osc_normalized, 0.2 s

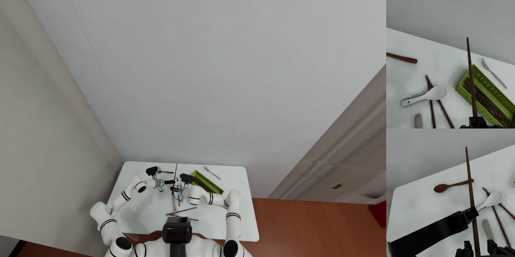R 381 75 233, 43 44 -79, -3 -86 -50, 28. L 441 88 214, 42 -47 -78, -4 -86 50, 6. Camera -73 -64 1306, 70 1 -72, 1 -100 0

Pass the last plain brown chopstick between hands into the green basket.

[0.010, 0.011, -0.019, 0.000, 0.000, 0.000, 0.08, 0.000, 0.000, 0.000, -0.003, 0.001, 0.000, 1.00]
